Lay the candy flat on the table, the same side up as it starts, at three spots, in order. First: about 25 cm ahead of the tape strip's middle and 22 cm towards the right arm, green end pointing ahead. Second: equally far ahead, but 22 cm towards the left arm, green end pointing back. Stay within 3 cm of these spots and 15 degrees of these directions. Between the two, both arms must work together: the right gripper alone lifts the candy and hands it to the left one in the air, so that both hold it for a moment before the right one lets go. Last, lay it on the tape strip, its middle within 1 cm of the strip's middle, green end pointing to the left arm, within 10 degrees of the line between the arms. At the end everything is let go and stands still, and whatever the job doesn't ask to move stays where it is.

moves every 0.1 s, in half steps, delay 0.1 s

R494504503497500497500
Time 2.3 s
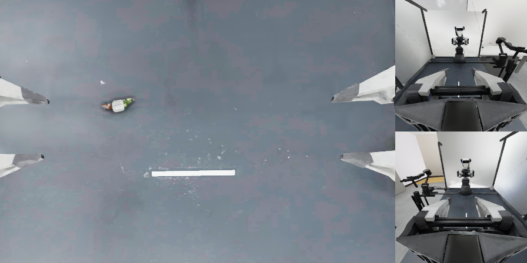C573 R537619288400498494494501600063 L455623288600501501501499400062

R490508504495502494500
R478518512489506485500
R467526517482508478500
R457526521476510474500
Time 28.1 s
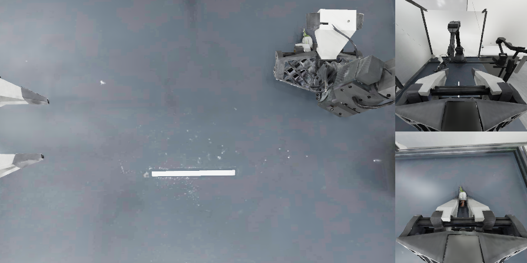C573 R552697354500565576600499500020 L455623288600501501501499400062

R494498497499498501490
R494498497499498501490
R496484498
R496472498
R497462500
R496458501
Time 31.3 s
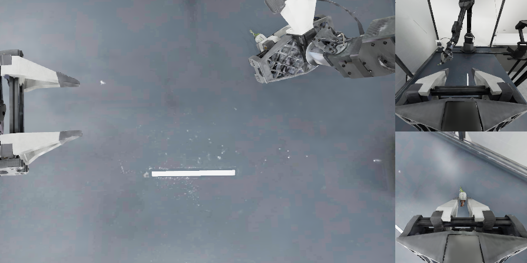C573 R528684349458576550580505559020 L462636300597518513513503401062

R470488506498484507490 L525528542501492513494
R466488504498480504490 L531534548499492514494
R462488503498474504490 L533542559501490516500
R473494506498484504490 L524526543501494510500
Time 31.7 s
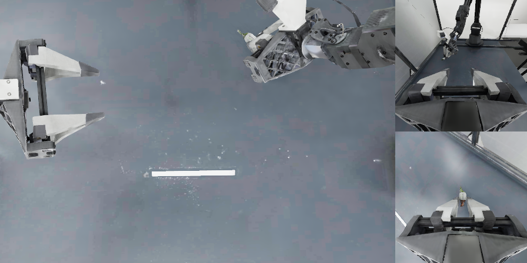C573 R523682349451575544571506570020 L466644308594528518518505402057

R473494506498486504490 L523526542500496508500
R470496506500480503490 L529532546498496510500
R462494503498474504490 L533540559498494513500
R473496506496484504490 L524524543500494508500
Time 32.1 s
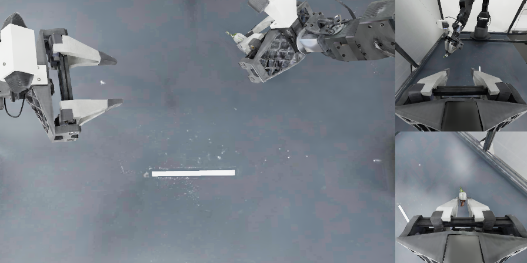C573 R518681348444574538561505579020 L471651316591536521520505402057

R473496506498484504490 L524524543498496507494
R467492506500480503490 L531532548497498508494
R462492506501476504490 L533542559497498511500
R474496508500484503490 L522524545500498506500
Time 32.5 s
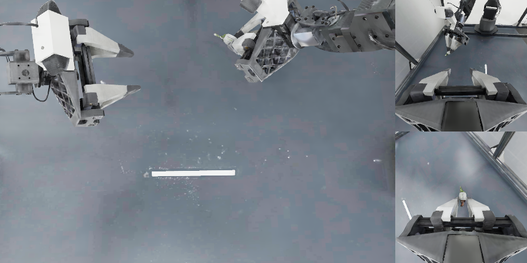C573 R513680347439573531550505587020 L475658323588543521521505402052

R474496508500484503490 L524524543498502504500
R471496507498480504490 L529530549497506506500
R463492504500474506490 L532538561497506508500
R464492506503474506490 L530536559498508507492
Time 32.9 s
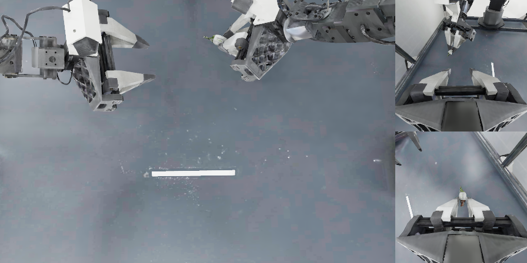C573 R508679346434571523538505593020 L480666331585549518519503402051

R466492504503476506490 L529530549500512506492
R469494505501480507490 L525524542498512504495
R473494506501484507490 L520514536500510503500
R476494509501486507490 L516508532500510503495
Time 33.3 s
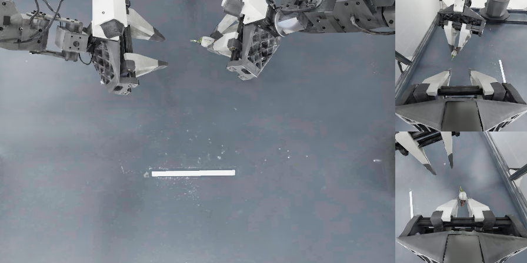C573 R503679345430569514522502598020 L484673338584554512513501401044

R478494509498488507490 L513504526501510501500
R481494509498490507490 L510500523501508501500
R483494508498492507490 L511496520500506500500
R484494509498494504490 L511494520501506499500
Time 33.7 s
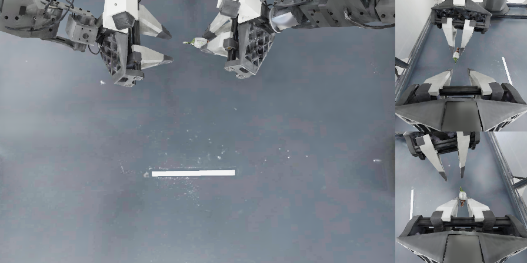C573 R500678345427568509513501599020 L486677342583556506507500400039

R487496509498496504490 L508492517501504499500
R485494511498494504490 L506492519503506500500
R484496509500492506490 L508492517501506501500
R488494511498496504490 L505488517
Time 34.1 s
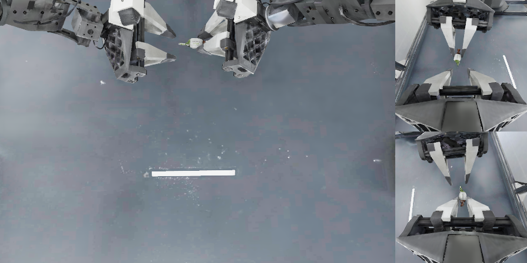C573 R498678345426567506507499600020 L488679343582558502502500400039

R491494511 L502486511
R494494511 L503484509
R497496511 L503482509
R497496511496502504490 L503482509
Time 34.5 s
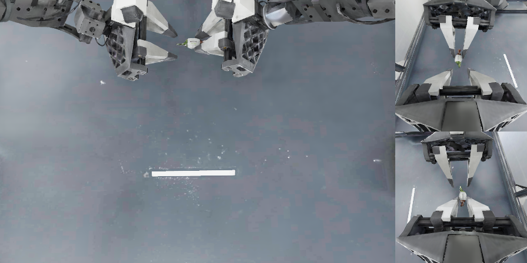C573 R497678345425567504505499600020 L488679344581559500501500400039

R497496511496502504490 L503482509
R498496510 L501484510
R497498506 L500484508
L501484504
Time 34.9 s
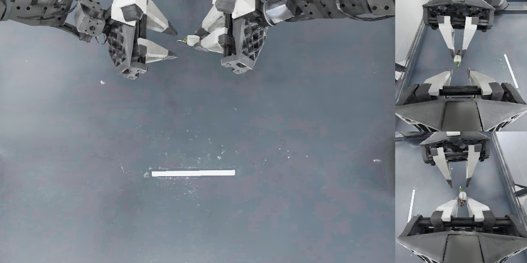C573 R497678346425566504506501600020 L488679345581558501501500400039

L503488500
L501492501
L501496499
hold
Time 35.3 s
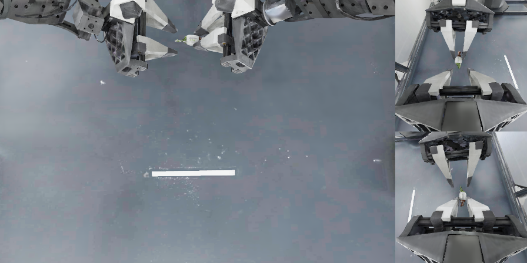C573 R497678346424565504506501600020 L488677345582558502502500400039

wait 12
L503502500
L506500503
L514500503
L520502504
L521506502
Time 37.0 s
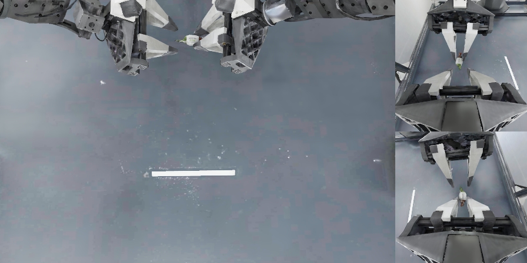C573 R497678346424565504506501600019 L489676346582557502502501400039

L520510501499504501500
L518514502
L521514502
L518516499
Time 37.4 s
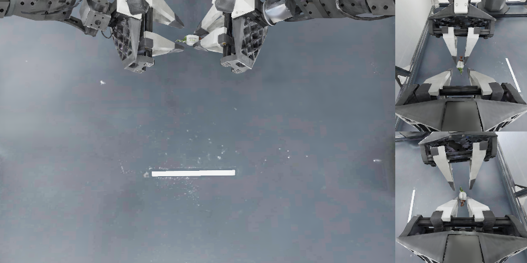C573 R497678346424565504506501600019 L492676347582557502501502400039

L517514498
L511512500
L508512500
L504514499
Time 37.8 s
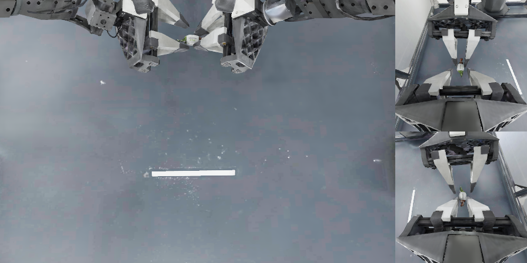C573 R497678346424565504506501600019 L493676347582557501501502400039

L506512497
L504512499
L504512499
L503510497
L503506497
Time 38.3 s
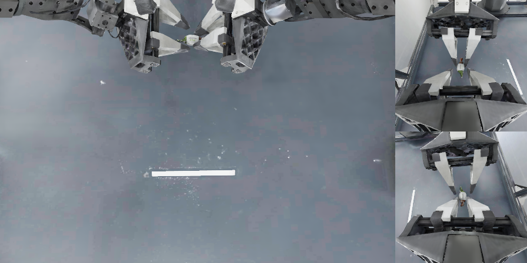C573 R497678346424565504506501600019 L494677347582557501501501400039

hold
hold
hold
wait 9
L501498501500500500470
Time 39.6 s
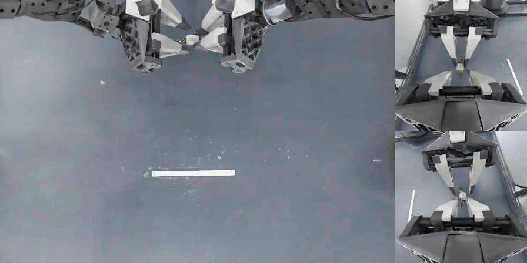C573 R497678346424565504506501600019 L494678346582557501500501400039

L500500500500500500470
L500500500500500500482
L500500500500500500491
L500498500500500500491
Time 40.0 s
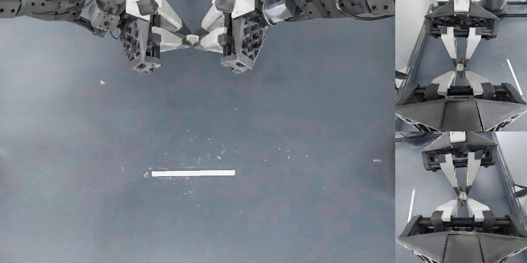C573 R497678346424565504506501600019 L494678346582557501501500400019

L499500501500500500491
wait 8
R500500500500500500517
R500498503500502500517
R501498501500502500513
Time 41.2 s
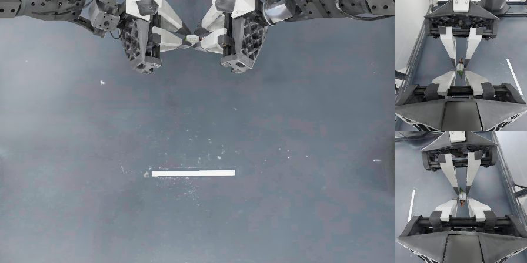C573 R497678346424565504506501600028 L494678346582557500500500400018

hold
hold
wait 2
R507496499 L493500501499498499490
R514494501 L486500499499496499490
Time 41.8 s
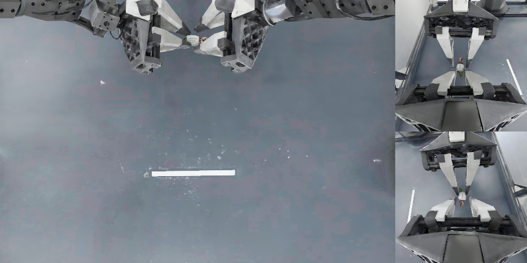C573 R497678346424565504506501600035 L494678346582557500500500400018

R533482500 L472502499492488494490
R548472502 L457502501488482492490
R561460504 L452496504482472487490
R566452504 L453492505482466484490
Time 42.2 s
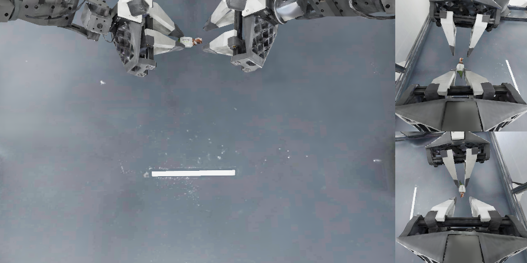C573 R502675346425565504506501600035 L490679346584555503507495400018

R561450501 L452496504481462482490
R554454502 L452500504482460484490
R541466500 L447502505484458485490
R530478500 L447504505485456487490
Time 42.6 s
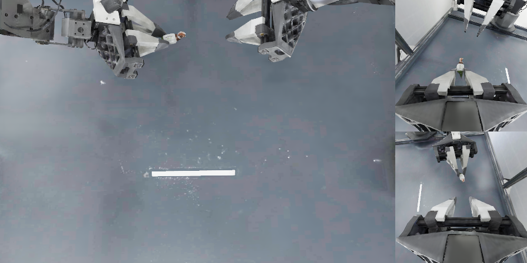C573 R511666346424565505506501600035 L483679347586548517528484405018

R517490498 L448506502490456490490
R510498499 L448508499492456491490
R507502499 L446512495496456496490
R507502499 L444514495496456498490
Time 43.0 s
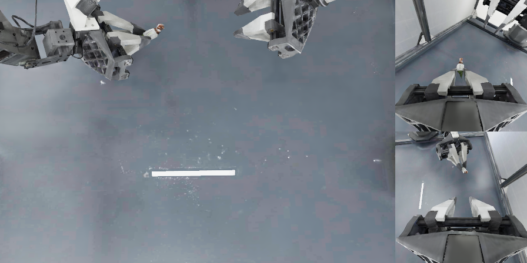C573 R514664346424565504506500600035 L474681349581544537551477417018

R506502500 L444514495499456501490
R504502502 L441516498501456504490
L439518496503456509490
L438520495502456511490
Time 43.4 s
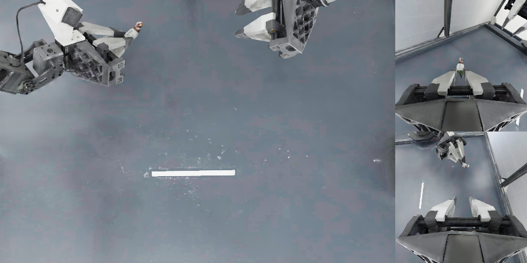C573 R514664346424565504506500600035 L466683350568545558571478434018

L439520496501456513490
L438520498502458514490
L438522498499458517490
L436526496499458520490
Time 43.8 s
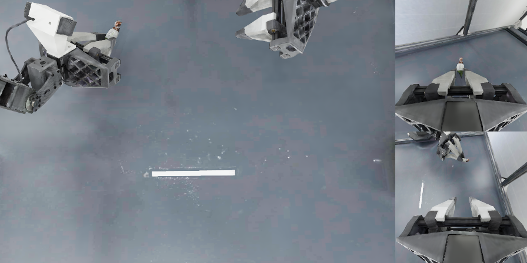C573 R514664346424565504506500600035 L457685351547547574588484455018

L441528495496458520490
L449528498496460520490
L453526500495460518490
L455526498494460517490
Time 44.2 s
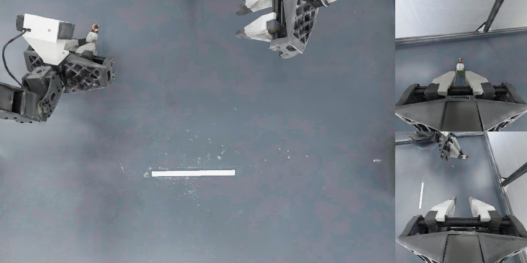C573 R514664346424565504506501600035 L448688351522553582597493479018

L462528497494464514490
L470530497494472511490
L480524496497484508490
L487520498498492507490
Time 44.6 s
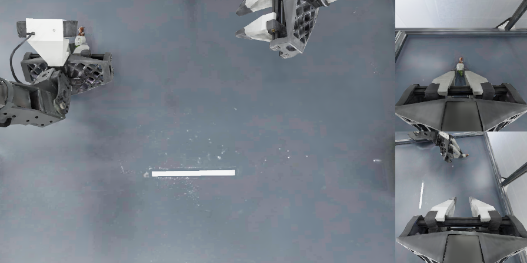C573 R514664346424565504506501600035 L442692351502557582600498499018

L490520498498496507490
L493520498
L494516497
L494514497
